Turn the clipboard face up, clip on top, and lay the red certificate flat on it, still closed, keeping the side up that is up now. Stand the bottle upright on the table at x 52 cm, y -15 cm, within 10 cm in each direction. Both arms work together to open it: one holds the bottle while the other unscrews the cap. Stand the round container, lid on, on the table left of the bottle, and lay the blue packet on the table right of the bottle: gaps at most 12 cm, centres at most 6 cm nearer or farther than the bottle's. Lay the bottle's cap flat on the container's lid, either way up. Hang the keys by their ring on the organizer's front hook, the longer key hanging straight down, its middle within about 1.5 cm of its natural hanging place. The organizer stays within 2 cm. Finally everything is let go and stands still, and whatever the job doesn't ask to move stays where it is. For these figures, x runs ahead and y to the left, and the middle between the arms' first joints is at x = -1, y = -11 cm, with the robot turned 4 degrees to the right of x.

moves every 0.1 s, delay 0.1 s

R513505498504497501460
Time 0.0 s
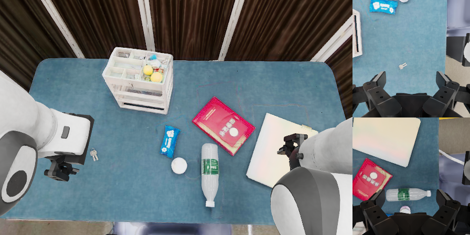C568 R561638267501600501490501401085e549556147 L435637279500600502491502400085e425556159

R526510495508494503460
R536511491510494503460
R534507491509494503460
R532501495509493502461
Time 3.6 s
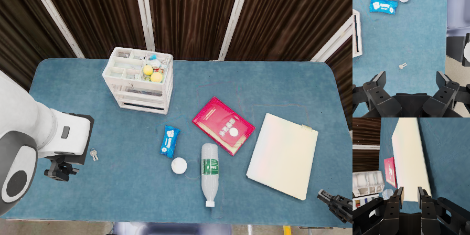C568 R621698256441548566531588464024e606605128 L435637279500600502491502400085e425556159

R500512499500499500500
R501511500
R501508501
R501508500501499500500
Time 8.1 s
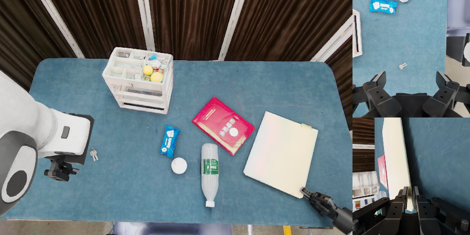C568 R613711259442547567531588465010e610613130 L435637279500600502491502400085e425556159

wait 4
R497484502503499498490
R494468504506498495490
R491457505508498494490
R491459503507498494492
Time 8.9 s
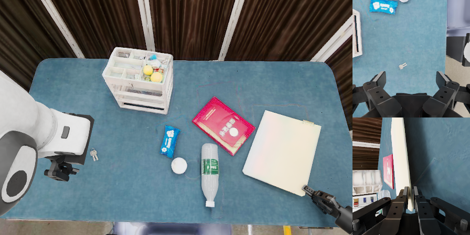C568 R611703261443545568535589471007e608611128 L435637279500600502491502400085e425556159

R491461505504498493494
R490459507501498491495
R485456508496499487500
R481454508492500484500
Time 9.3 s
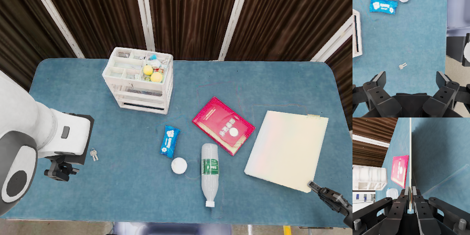C568 R607687264446548569547585477004e600604124 L435637279500600502491502400085e425556159

R479456510491500482496
R480460511491500482496
R483465513492500483496
R484468513491499483496
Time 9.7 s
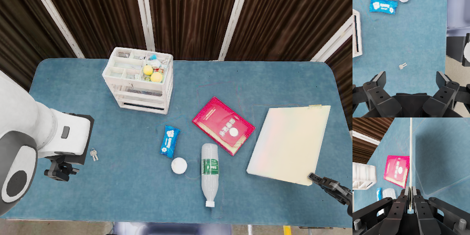C568 R598668269462570560569565468004e589582129 L435637279500600502491502400085e425556159

R490474511491499483496
R496477509492499482496
R503481505492498482496
R506483502492498482496
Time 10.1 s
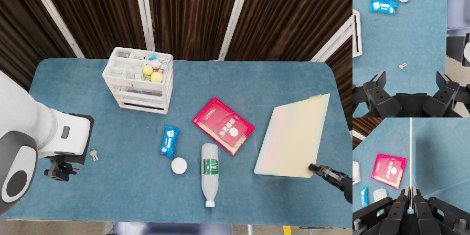C568 R595660273478583551582544464004e581571135 L435637279500600502491502400085e425556159

R509486502492499482496
R509489502493499482496
R509493501492499482496e483485513
R510493502493499482496e484487514
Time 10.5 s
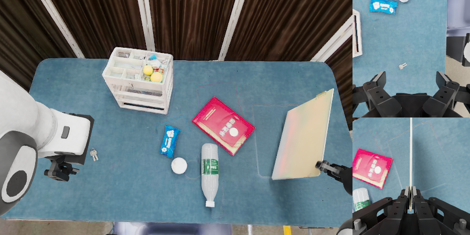C568 R599655273501592539592514464004e571562141 L435637279500600502491502400085e425556159

R512495502493499481496
R511499502493499481496
R511503502493499481496
R511503504494498481496
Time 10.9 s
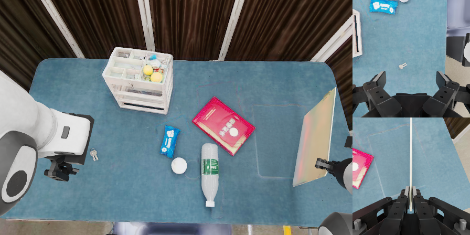C568 R603655274525592530593486467004e564556149 L435637279500600502491502400085e425556159

R510506504495498481496
R509510503495498481496
R506513504495498481496
R505514505495499481496
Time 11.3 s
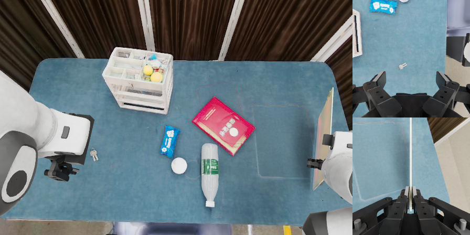C568 R606659275547585523587459473004e557551161 L435637279500600502491502400085e425556159

R499517508496499482496
R493519510496498482496
R487523510496498482496
R485524510496499482496
